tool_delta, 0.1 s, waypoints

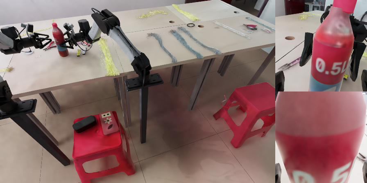R -511 498 931, -93 4 -37, -37 -1 93, 98. L -576 462 906, 82 7 57, 57 -13 -81, 92. Camera 597, -1 73 68, 100 2 0

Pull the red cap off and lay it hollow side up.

R496502509497499503501 L513508495494493485498
